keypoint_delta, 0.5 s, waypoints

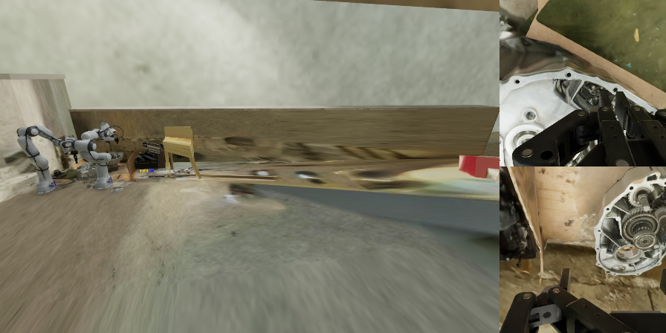R -1760 811 2895, -9 86 50, -98 1 -18, 88. L -2258 1044 2827, -5 100 0, -63 -3 77, 11. Camera 1229, 0 36 93, 100 0 0

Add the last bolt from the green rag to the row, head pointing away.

L375590621505500514470499491
